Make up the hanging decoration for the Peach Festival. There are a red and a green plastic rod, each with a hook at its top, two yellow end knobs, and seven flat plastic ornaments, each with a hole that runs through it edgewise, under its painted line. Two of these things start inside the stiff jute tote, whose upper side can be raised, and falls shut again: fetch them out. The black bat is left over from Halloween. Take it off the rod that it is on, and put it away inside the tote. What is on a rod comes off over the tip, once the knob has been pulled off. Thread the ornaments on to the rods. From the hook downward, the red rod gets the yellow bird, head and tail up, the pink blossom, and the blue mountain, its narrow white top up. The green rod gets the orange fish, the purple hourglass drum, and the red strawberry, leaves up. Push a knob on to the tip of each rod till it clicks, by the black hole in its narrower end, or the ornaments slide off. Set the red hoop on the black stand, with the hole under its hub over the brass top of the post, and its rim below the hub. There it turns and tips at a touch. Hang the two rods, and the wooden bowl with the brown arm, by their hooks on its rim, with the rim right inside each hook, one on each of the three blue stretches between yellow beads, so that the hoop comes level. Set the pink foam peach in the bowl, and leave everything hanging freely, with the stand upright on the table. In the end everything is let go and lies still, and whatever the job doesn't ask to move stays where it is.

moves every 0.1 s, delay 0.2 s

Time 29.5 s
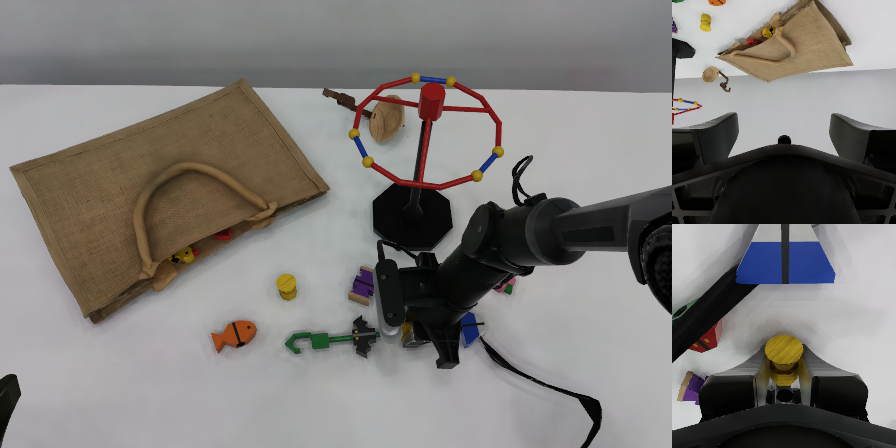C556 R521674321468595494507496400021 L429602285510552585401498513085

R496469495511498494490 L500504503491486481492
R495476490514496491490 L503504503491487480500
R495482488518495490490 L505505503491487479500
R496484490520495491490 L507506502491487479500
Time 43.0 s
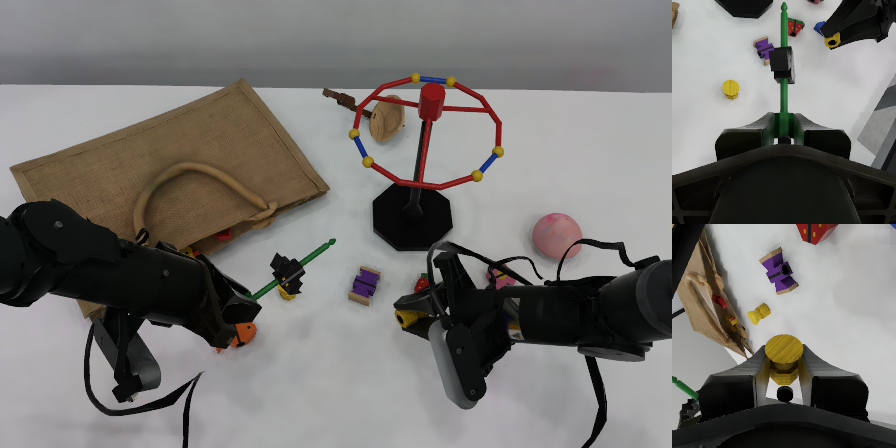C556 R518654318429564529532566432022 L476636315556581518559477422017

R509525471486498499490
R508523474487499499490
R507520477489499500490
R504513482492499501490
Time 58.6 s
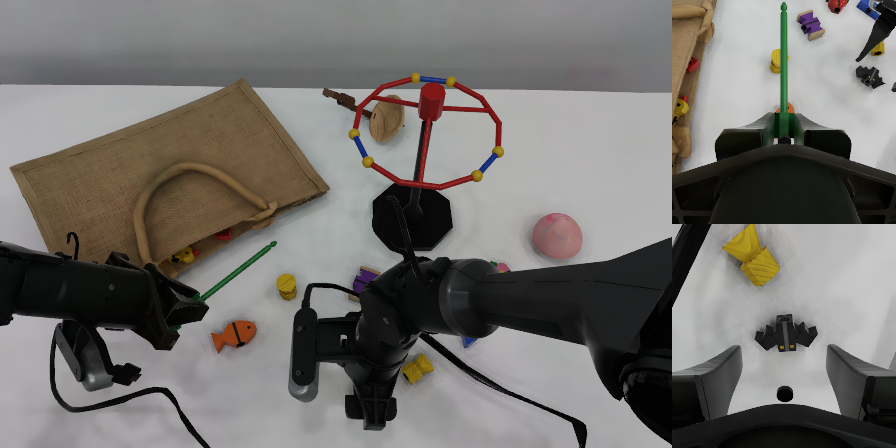C556 R504667304484599499494498400068 L456651323556579525560482422018

R480493510501515503500 L462508519502501502490
R478494511501517503500 L475506512
R475494512501520503500 L487504505
R472493514502522504500 L496502500
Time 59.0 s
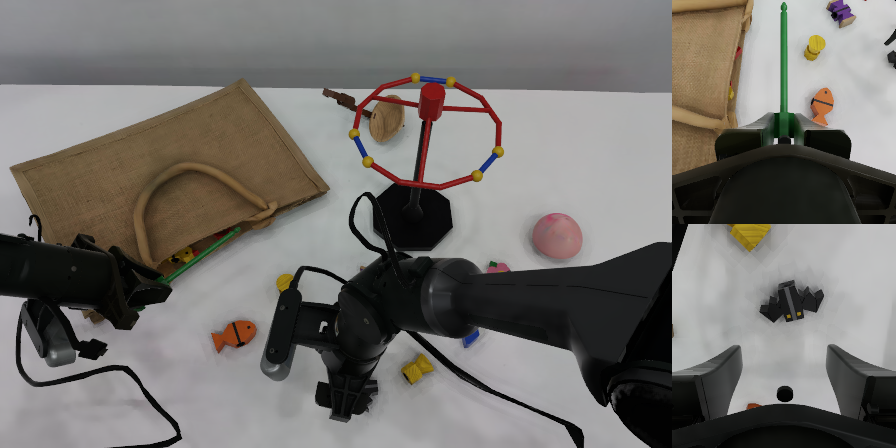C556 R498665306481598503476498403068 L444653330554579527560486421018

R471492514502523504500 L499501499
R472492514502523504500 L499501500
R472492514502524504500 L498501500
R472492514502524504500 L498501500
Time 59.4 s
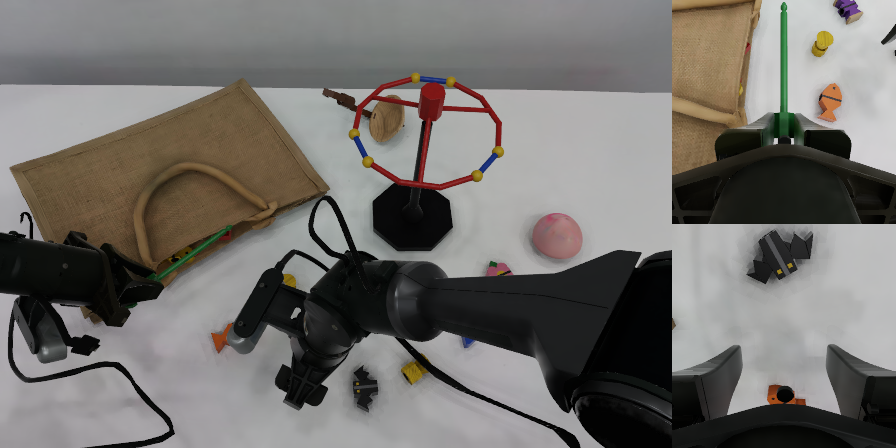C556 R490664310479597510453499412068 L443653331554579527559486421018

R472492514502524504500
R473492514502523504500
R473492514502523503500
R482493511501516502500
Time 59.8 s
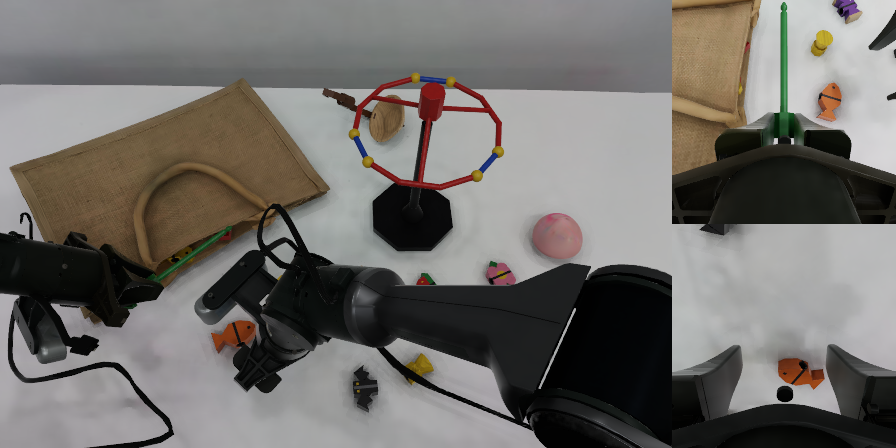C556 R481663313479596517431498428068 L442654331555579527559486421018

R484493510502514502500
R485493510502513502500
R484493511502514502500
R489493509502510501500
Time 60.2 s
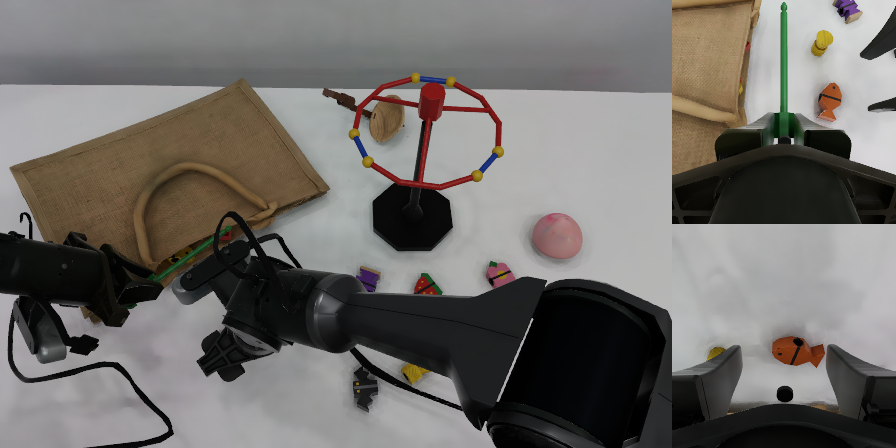C556 R474663316480595522418496443068 L442654331555579527559486421018

R491493507502508501500
R492493507502507501500
R491493507502508501500
R491493507502507501500
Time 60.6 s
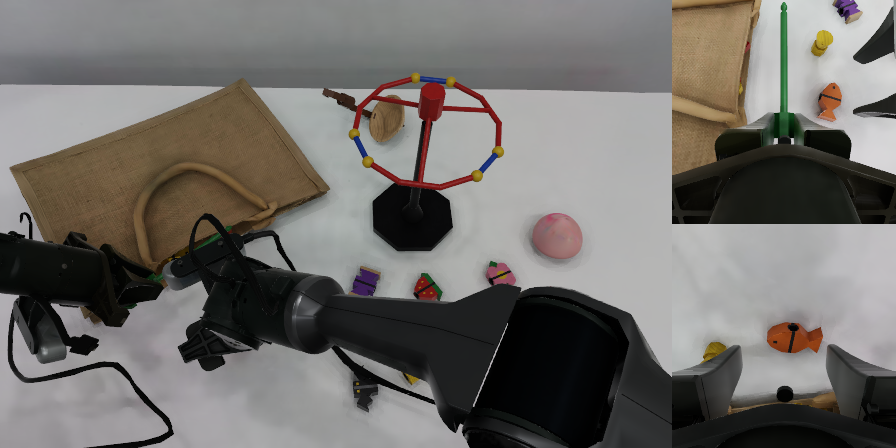C556 R470662318482595526411495454068 L442654331555579527559486421018

R491494507502507501500
R492493508502507500500
R494494507502505500500
R497494506502503500500
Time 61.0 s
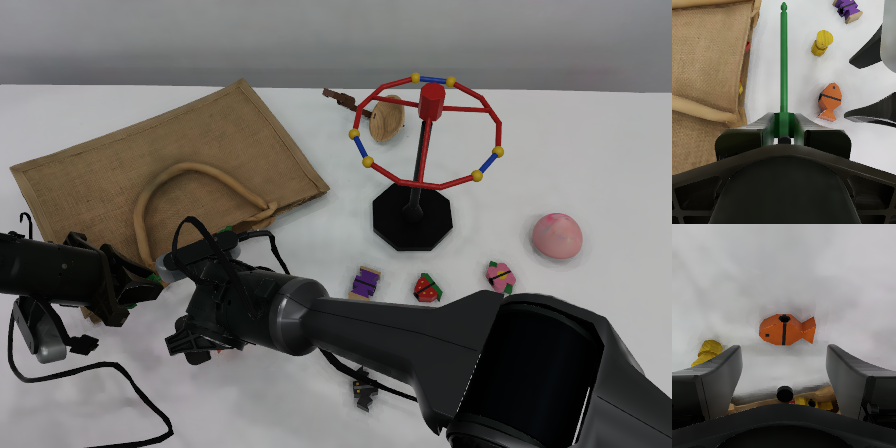C556 R467662319483595528408494461068 L442654331555579527559486421018

R499494504
R499494504
R499494504
R499494504
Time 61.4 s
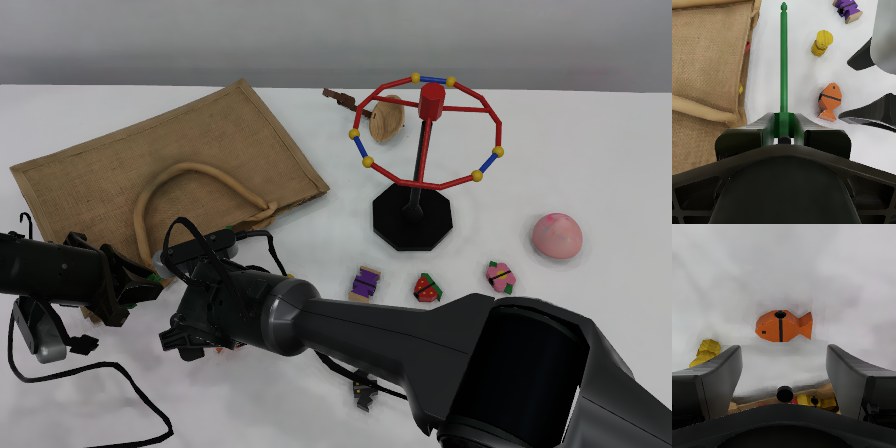C556 R466662319483594529407494465068 L442654331555579527559486421018

R499495504
R500497502
R500498501
hold
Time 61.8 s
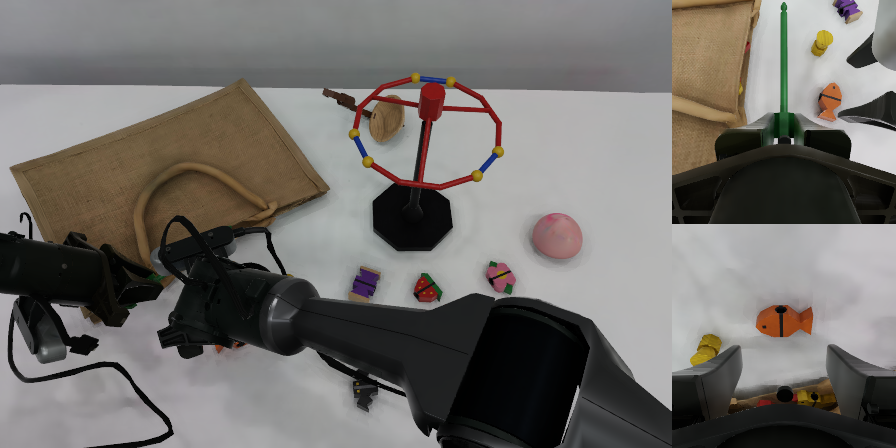C556 R466661320484594530407495465068 L442654331555579527559486421018

hold
R499509501
R498518503
R497518502
R496518503
R495516503
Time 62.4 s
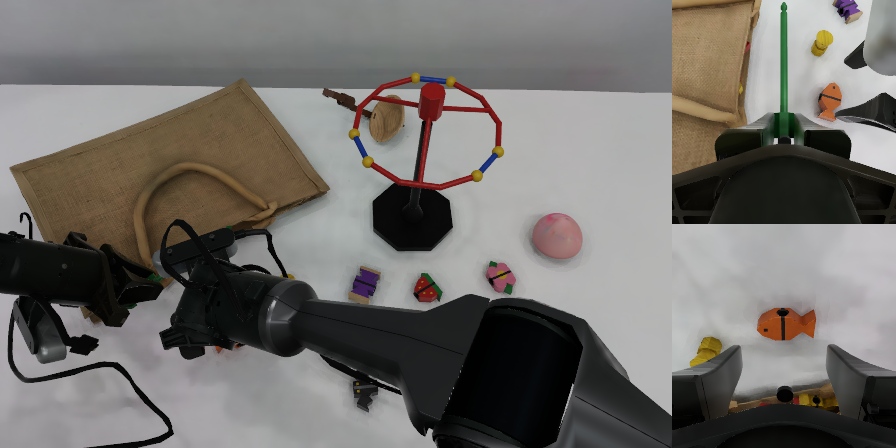C556 R467664320485594530406496465068 L442654331555579527559486421018

R495514503
R496510502
R496509502
R497509502
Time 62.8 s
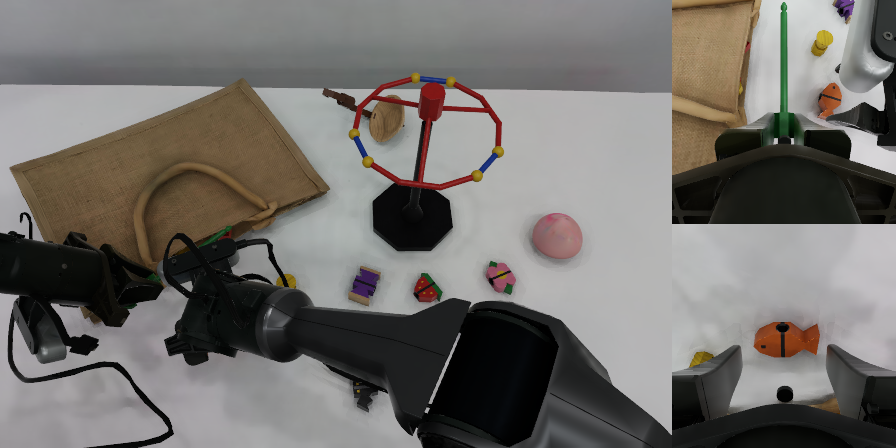C556 R466669321485594530407496465068 L442654331555579527559486421018

R497510502
R497510503
R497510503
R497508503
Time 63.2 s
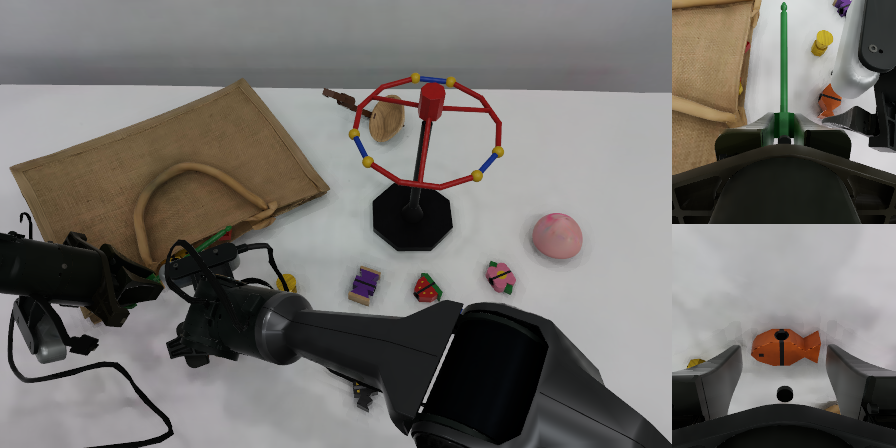C556 R466672321485594530407496465068 L442654331555579527559486421018

R498505503
R498502503
R498501503
R498501502
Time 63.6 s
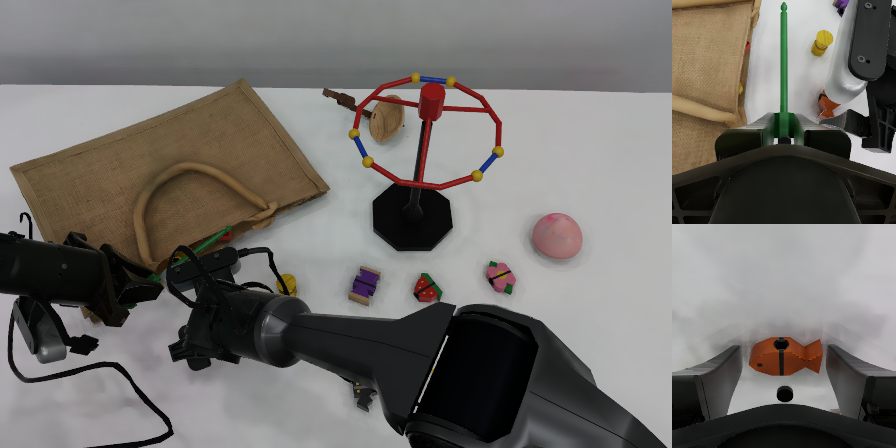C556 R466674321485594530407496464068 L442654331555579527559486421018

R498501502
R499501502
hold
hold
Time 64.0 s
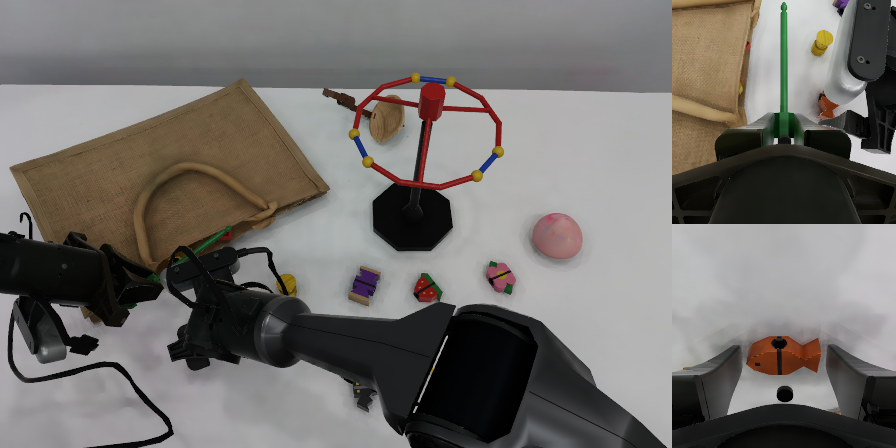C556 R465674321484594530407496464068 L442654331555579527559486421018

hold
hold
R501500501500501500460
R501500501500501500460
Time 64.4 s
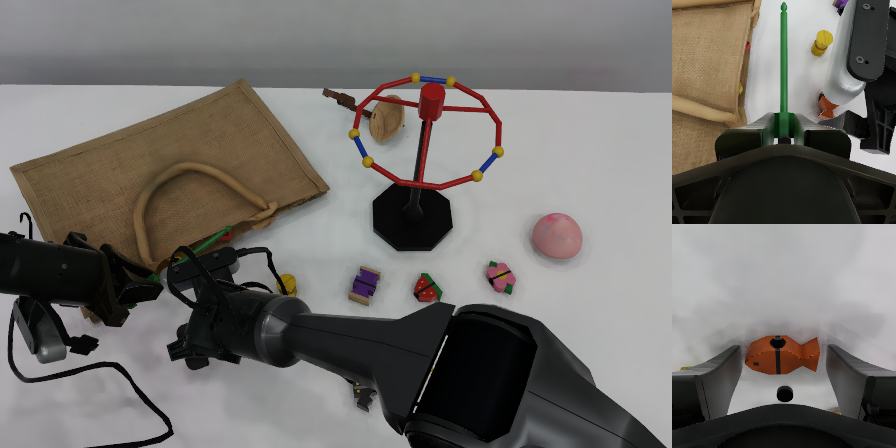C556 R465674321484594530407495464068 L442654331555579527559486421018

R500500500500500500460
R500500500500500500460
R500500500500500500460
hold
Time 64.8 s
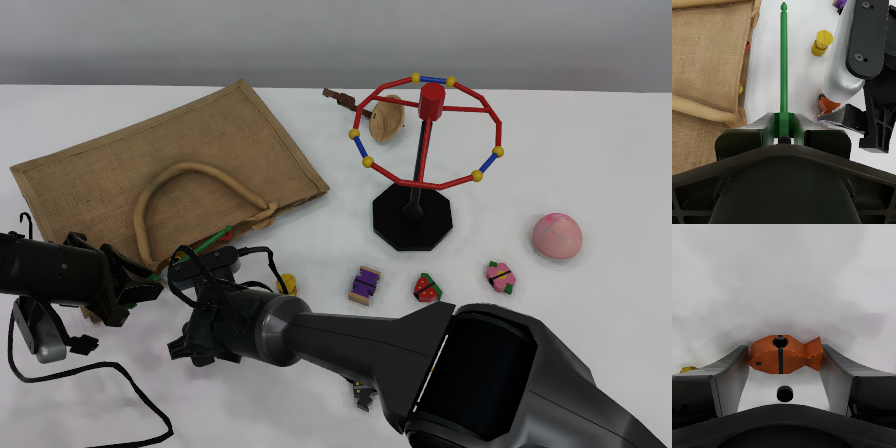C556 R465674321484594530407495465056 L442654331555579527559486421018

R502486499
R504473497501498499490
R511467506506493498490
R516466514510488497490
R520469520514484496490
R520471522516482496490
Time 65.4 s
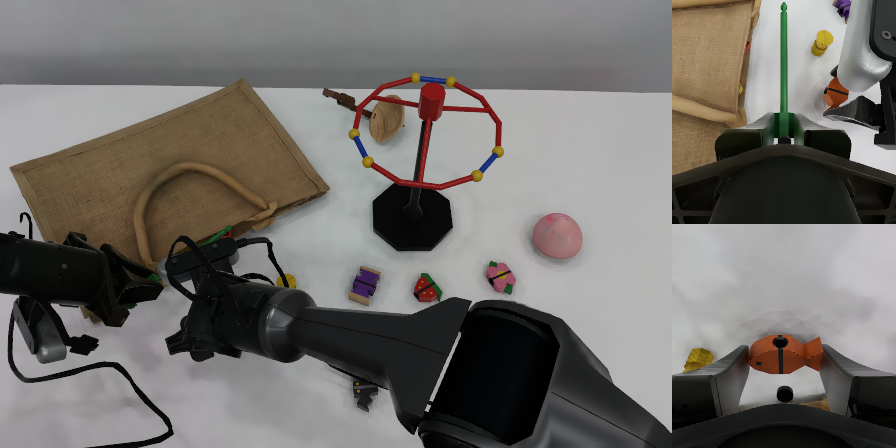C556 R466669322483593531407496463056 L442654331555579527559486421018

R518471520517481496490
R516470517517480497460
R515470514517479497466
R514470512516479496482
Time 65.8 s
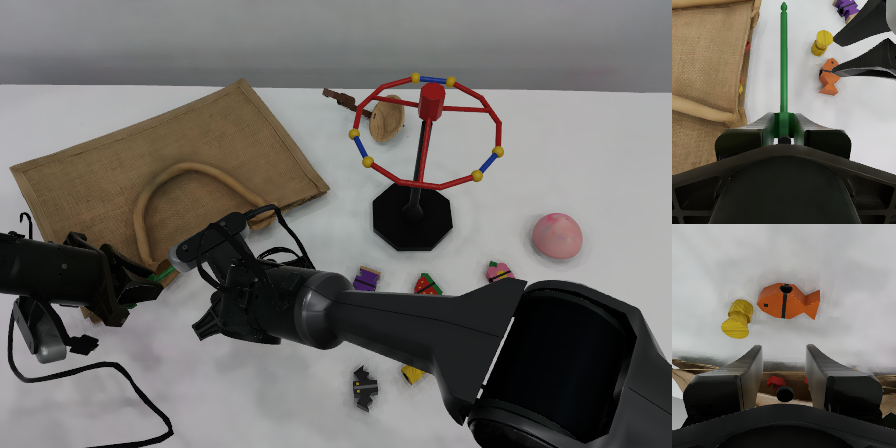C556 R473659329480588544417508445026 L442654331555579527559486421018

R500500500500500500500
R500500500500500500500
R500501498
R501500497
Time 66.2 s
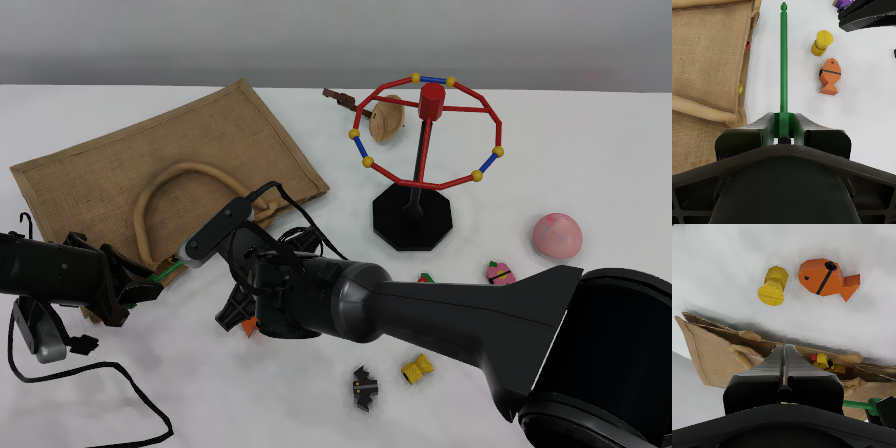C556 R476653334475583550426517435000 L442654331555579527559486421018

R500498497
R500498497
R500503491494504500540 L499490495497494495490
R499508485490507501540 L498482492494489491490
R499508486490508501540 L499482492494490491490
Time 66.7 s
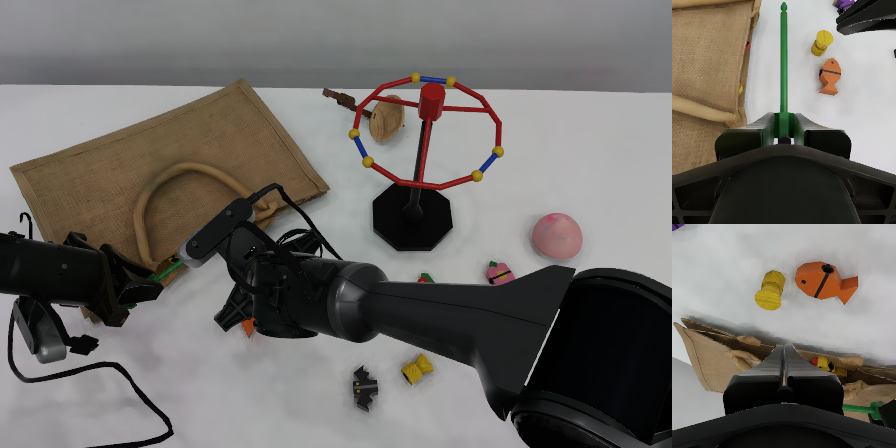C556 R476654334476583550425517436000 L442654331555579527559486421018

R498509486490508500540 L500482490494490492490
R498509487490507500526 L500484490494491492490
R498508487490506500511 L501484490494491492490
R498508488491505500500 L501486492495492493490
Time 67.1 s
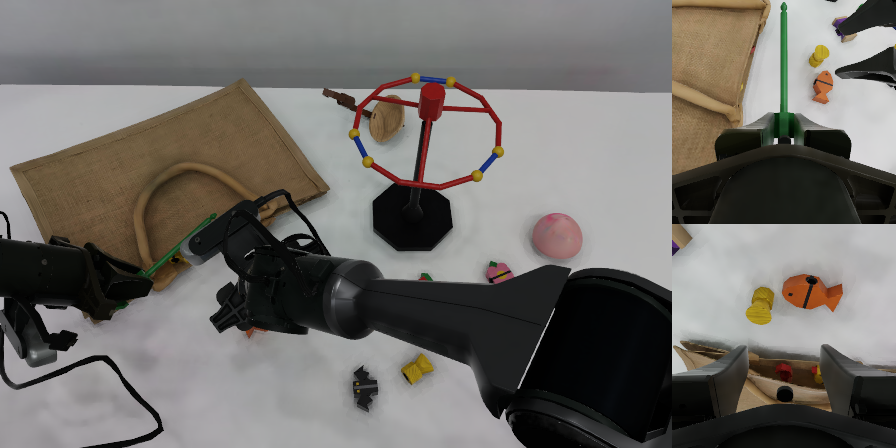C556 R477656331478587544419509442063 L441648329559576529566475429018

R498506490494504499500 L501490493496494495490
R498506490493504499500 L501494495498497497490
R498507489492505500500 L501496496
R498507488491506500500 L501498497
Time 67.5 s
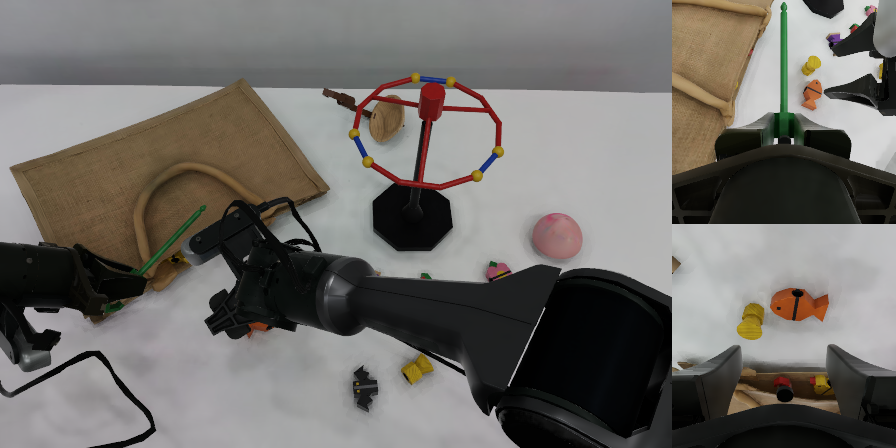C556 R476658328480590538416504447068 L441645328561573529569468436018

R498508487490507500500 L502498497
R499506490493505500500 L502498497
R499504493495502500500 L502498497
R499502495 L501498498
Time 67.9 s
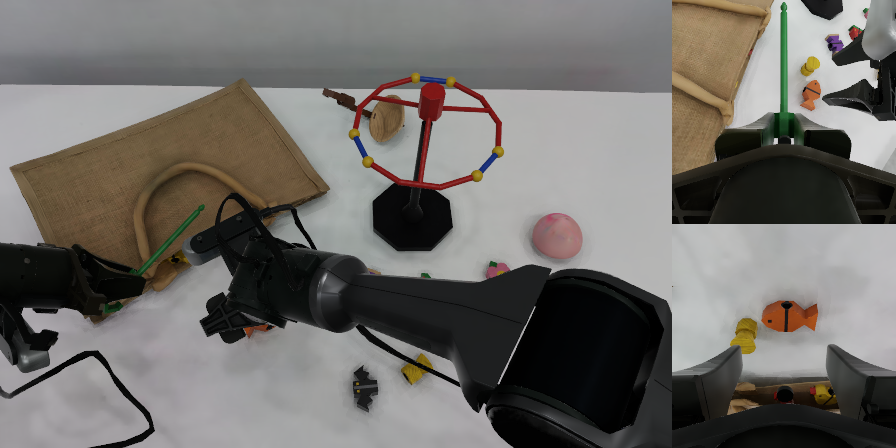C556 R476660325482593532412499453068 L441644327562573529569467436018

R499502496
R500502497
R500502497
R500501498
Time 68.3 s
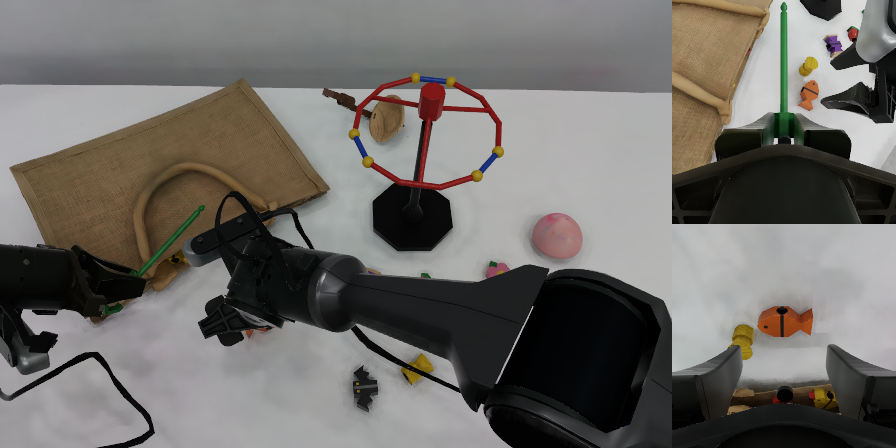C556 R476660325482594530412498453068 L441644327562573530570467436018

hold
hold
hold
hold
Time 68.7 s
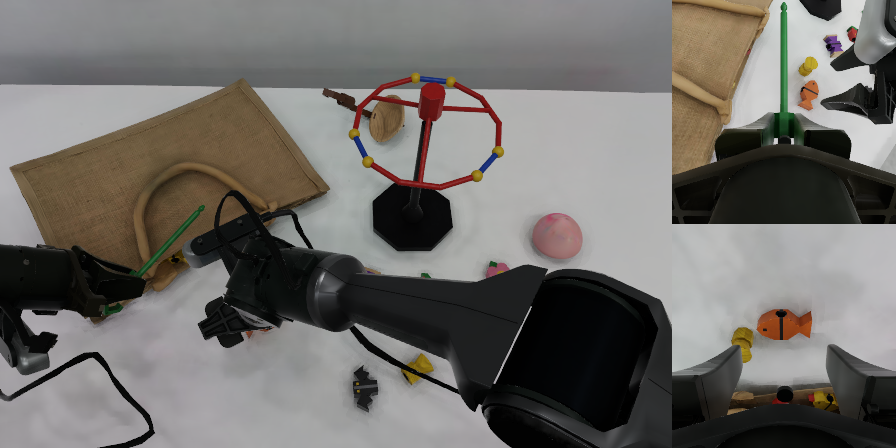C556 R476660324482594529411498454068 L441644327562573530570467436018

R499510502
R497519504500501500500
R497518504
R497517505
R496514505
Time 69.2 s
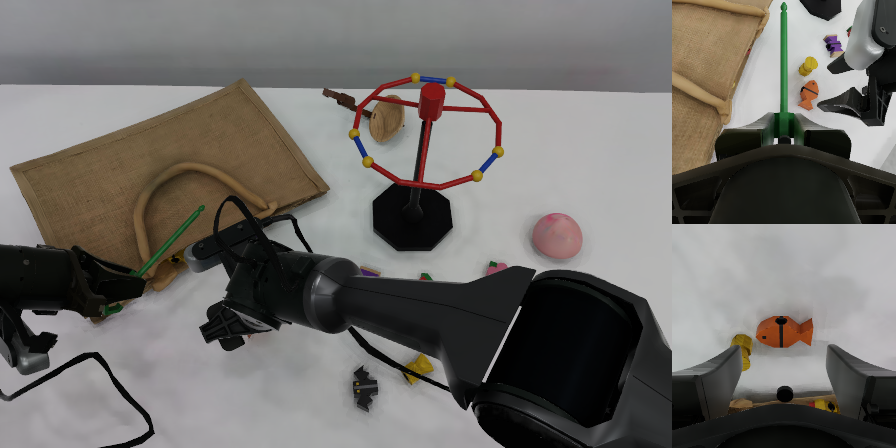C556 R476664324484595528411498454068 L441644327562573530570467436018

R496512506
R497509506
R497507506
R497506506
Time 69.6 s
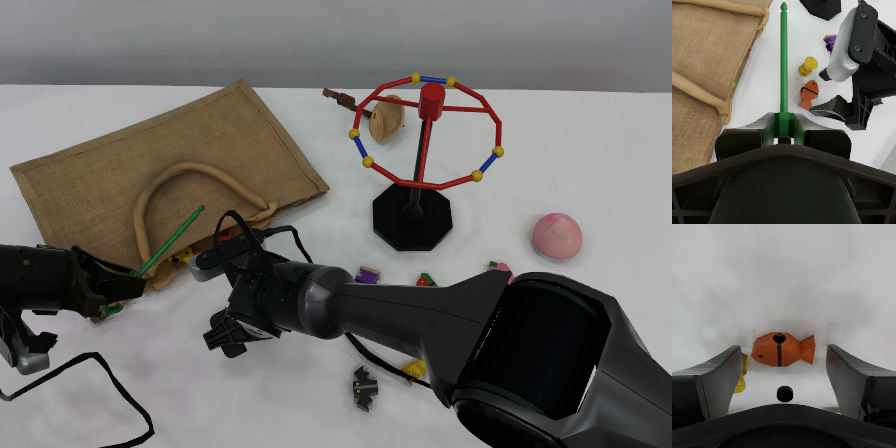C556 R475670324484595527411498454068 L441644327562573530570467436018

R498506506
R498506506
R498507506
R498506505
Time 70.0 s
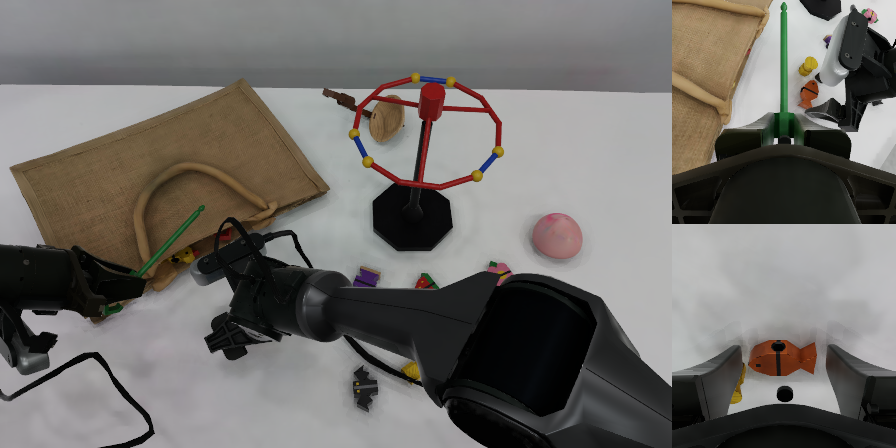C556 R475672324484595527411498454068 L441644327562573530570467436018

R498503505
R498500505
R498498505
R498498505
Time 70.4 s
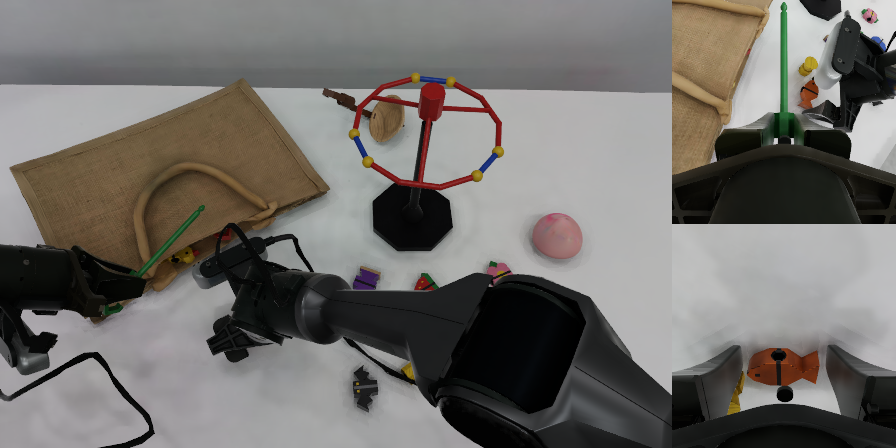C556 R475675324484595527411498454068 L441644327562573530570467436018

R498498504
R499498504
R499499502
hold
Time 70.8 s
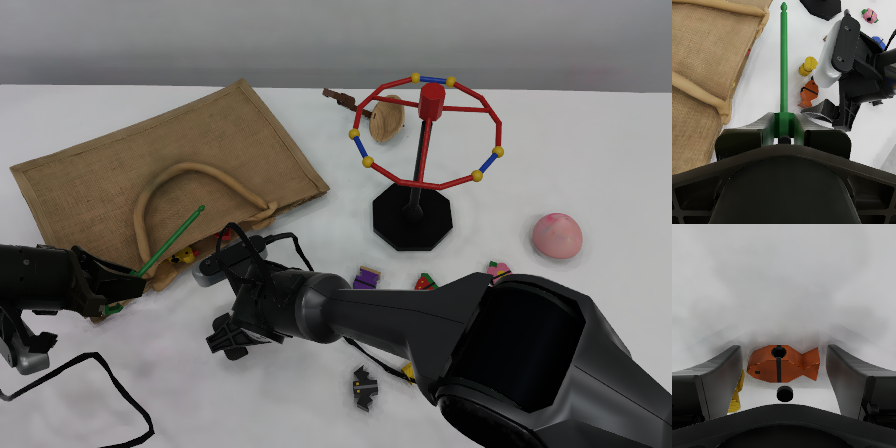C556 R475675325483594528411498454068 L441644327562573530570467436018

hold
hold
R500500500500500500460
R500500500500500500460
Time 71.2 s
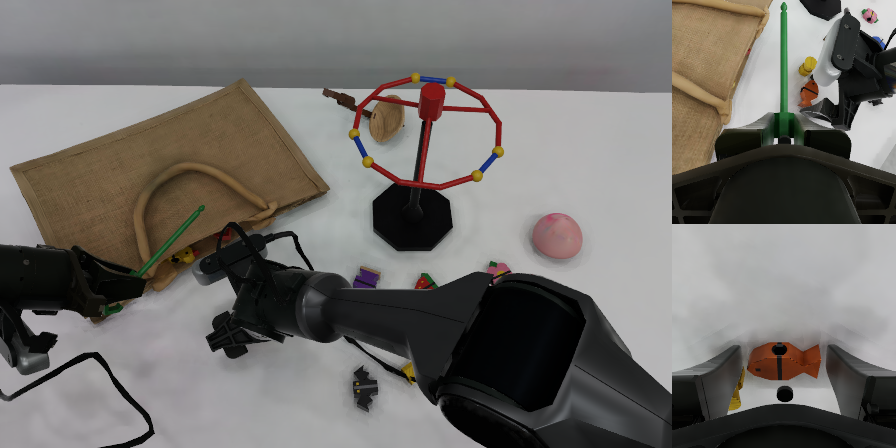C556 R475674326483594529411498454068 L441644327562573530570467436018

R500500500500500500460
R500500500500500500460
R500500500500500500460
hold
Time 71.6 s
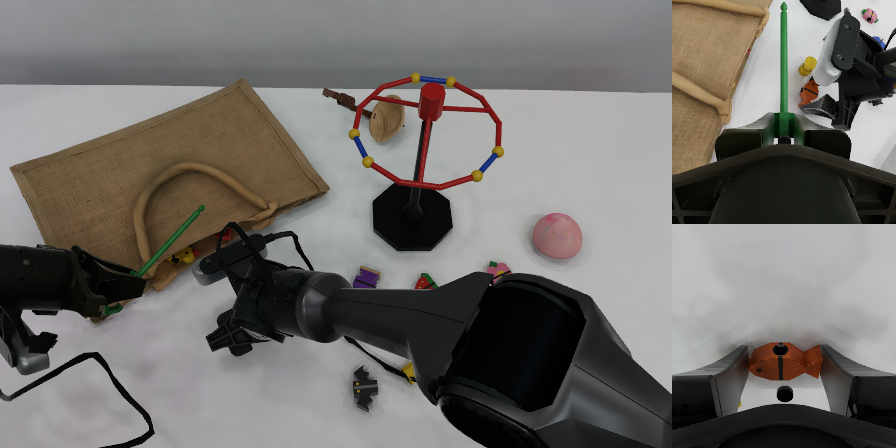C556 R475674326483594529411498454056 L441644327562573530570467436018

R502486499
R504471497501499499490
R514465498504494494490
R523465500506489490490
R526472507510484488490
R525476514513482487490
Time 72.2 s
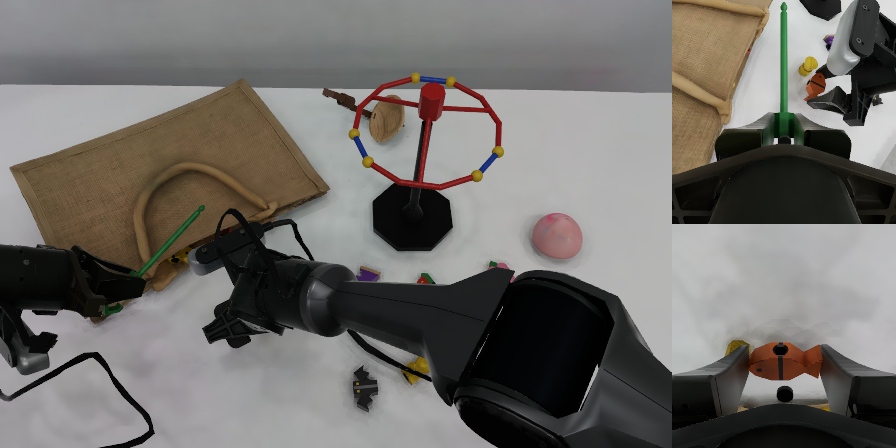C556 R476667326483593531412500452056 L441644327562573530570467436018

R519477524516482490490
R513477530518482492490
R505477532518482494490
R501477532518482496490
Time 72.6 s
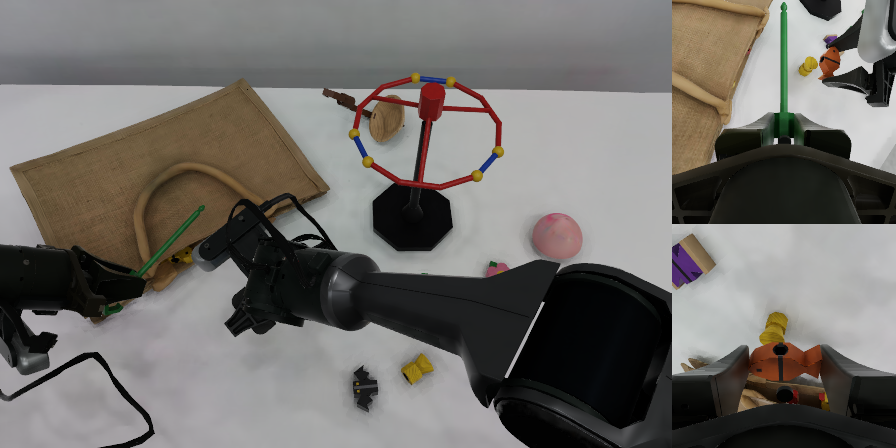C556 R482659332487590541423517438056 L441644327562573530570467436018

R497476531518481496490
R495476530518481497490
R493477527518480496490
R492477524517480496490
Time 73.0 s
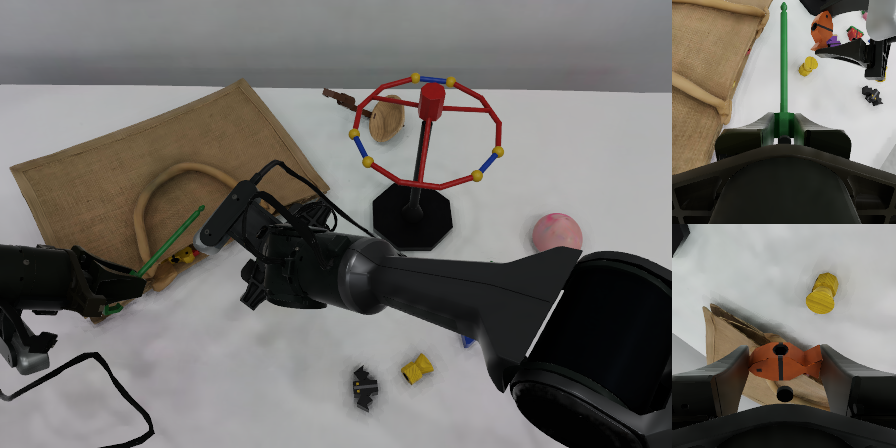C556 R482652343481581555438533429056 L441644327562573530570467436018

R491480519516479495490
R491483516514478495490
R491486511512478494490
R491489508511477493490
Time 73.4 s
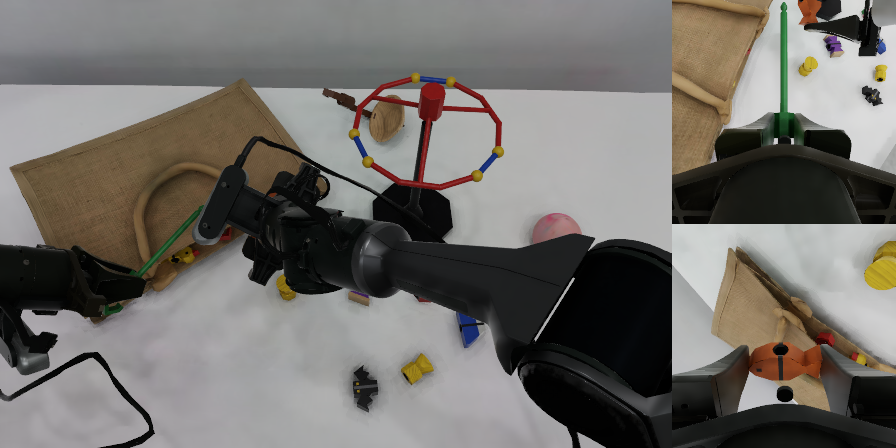C556 R478646352471572563456548424056 L441644327562573530570467436018

R491491506511477493490
R491491505511477493490
R491491505512477494490
R490492505512477494490
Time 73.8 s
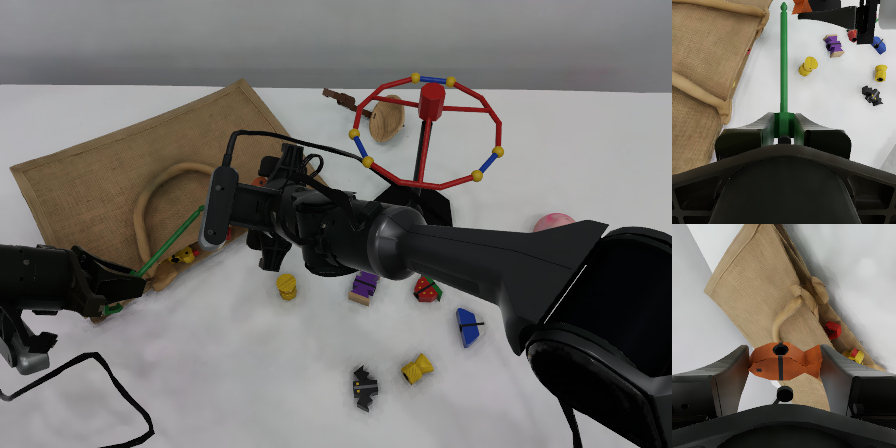C556 R475643356459567562479559422056 L441644327562573530570467436018

R490492505513478495490
R489492505514478495490
R489491505515479496490
R489490506515479497490
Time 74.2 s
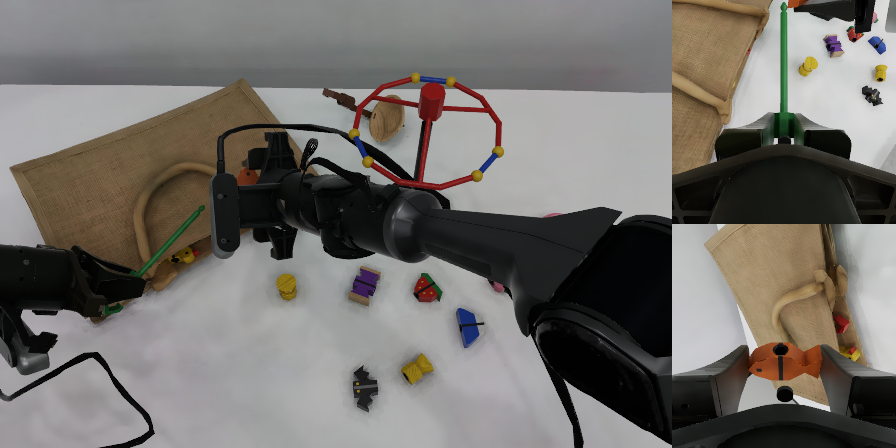C556 R472641357449563559499568426056 L441644327562573530570467436018

R490489506516480499490
R491488506516481500490
R491488506517481500490
R491487505517482501490
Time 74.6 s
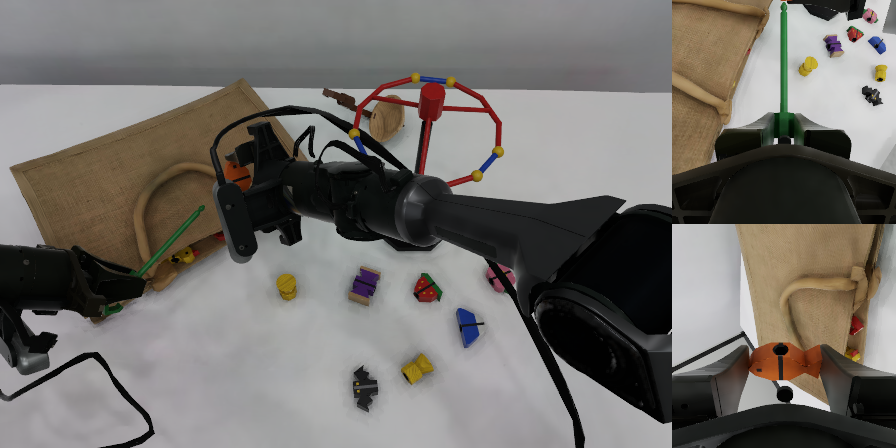C556 R468638360436556553522579443056 L441644327562573530570467436018

R493491501515481500490
R494495497514479498490
R496500492512479497490
R497505488511479495490
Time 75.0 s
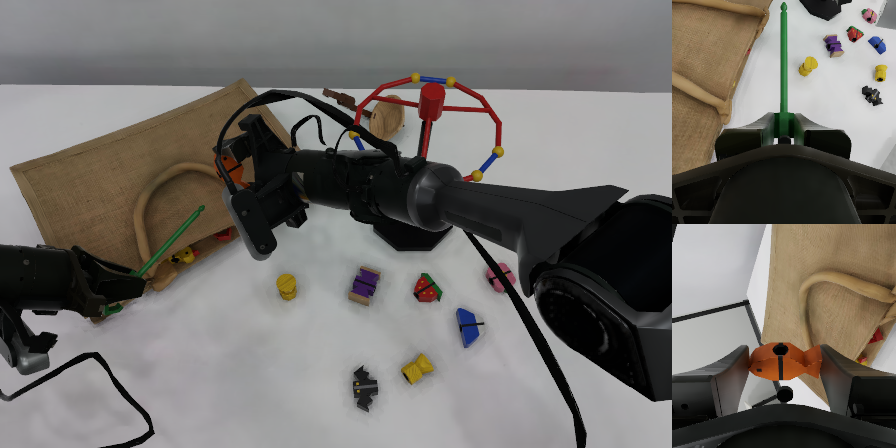C556 R466635361426548548530587460056 L441644327562573530570467436018

R495504487507486497490
R494503488504492498490
R493501490502496500490
R492501490
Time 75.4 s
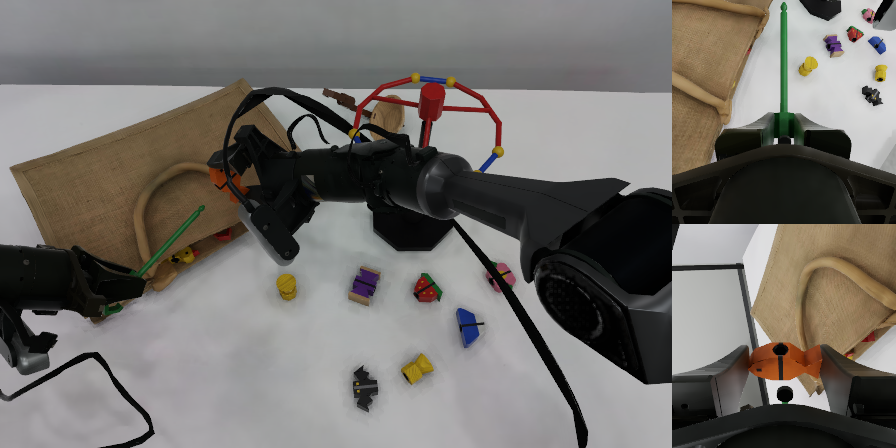C556 R465636358419547536542588479056 L441644327562573530570467436018

R492501489
R491502488
R492503489
R495502492
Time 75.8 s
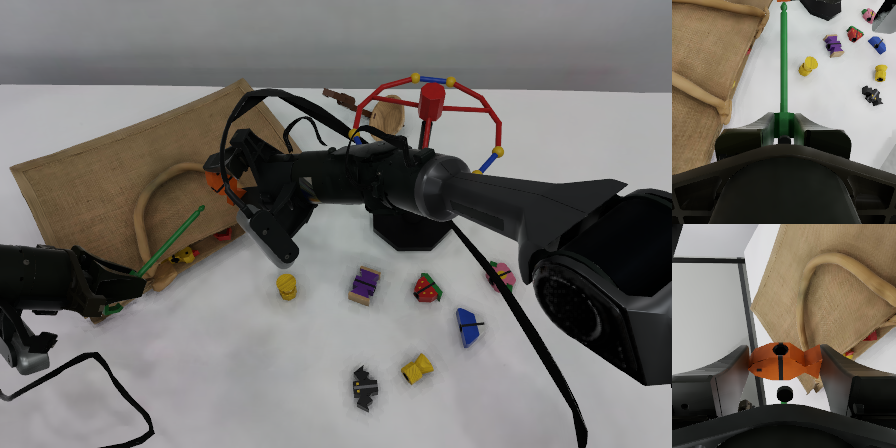C556 R464636357418546535543589482056 L441644327562573530570467436018

R497501495
R498501496
R498501497
R499501497
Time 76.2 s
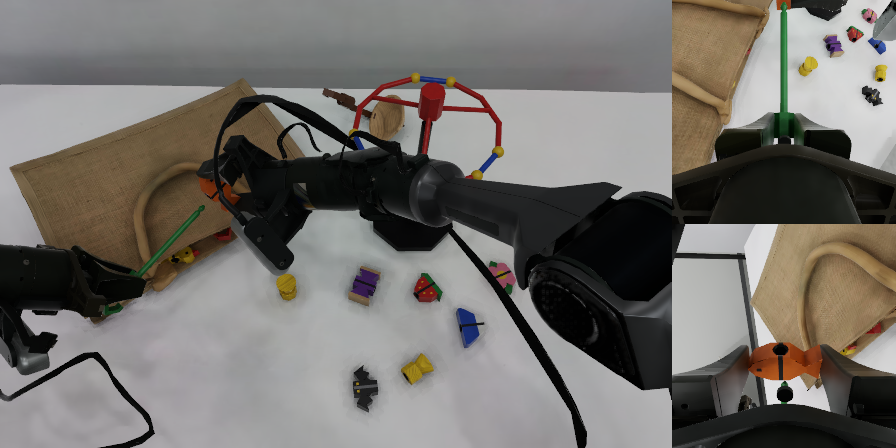C556 R462636355418546534542589483056 L441644327562573530570467436018

R499501498
hold
hold
hold
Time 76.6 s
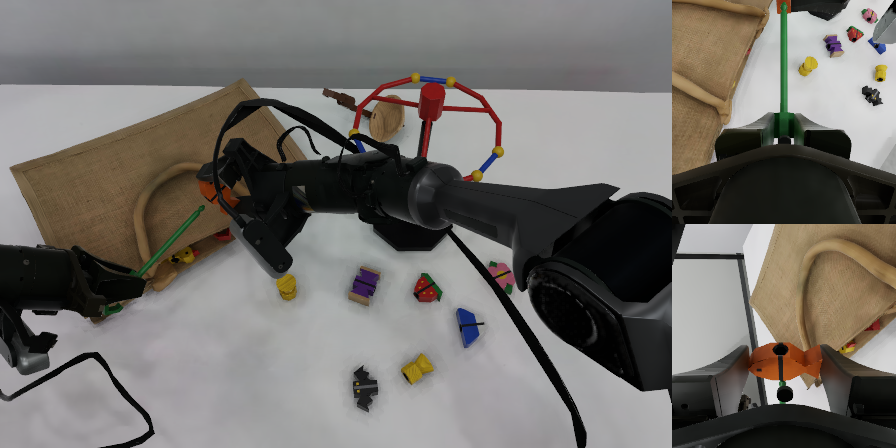C556 R462637354418546534542589481056 L441644327562573530570467436018

hold
R500499499
R499500497
R499500496
R498499496
R498498497
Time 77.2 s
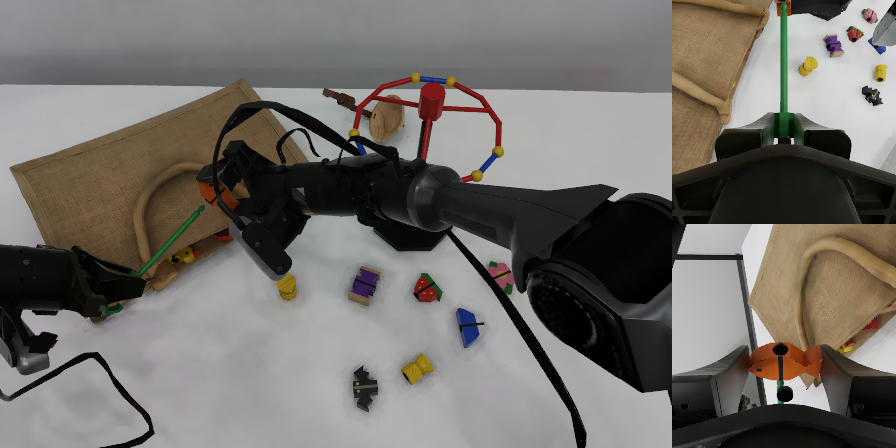C556 R462638354418546534542589481056 L441644327562573530570467436018

R497498498
R497498498
R497498497
R496499496
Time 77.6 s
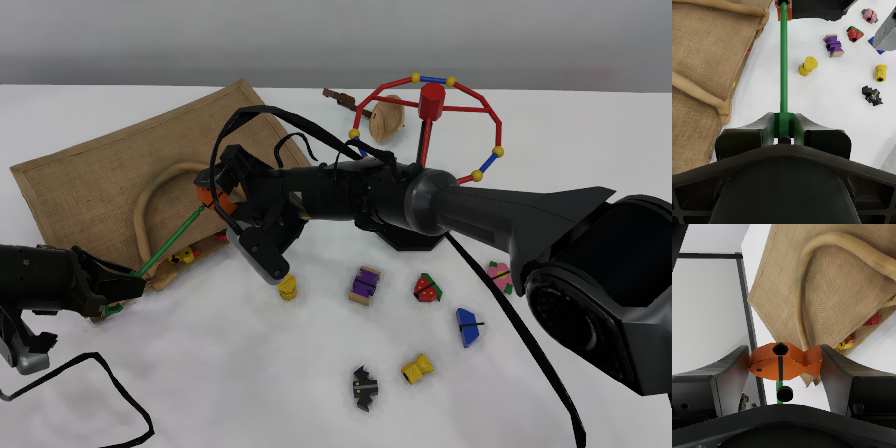C556 R461638353418546534542589481056 L441644327562573530570467436018

R496499494
R497499496
R496499495
R495500494
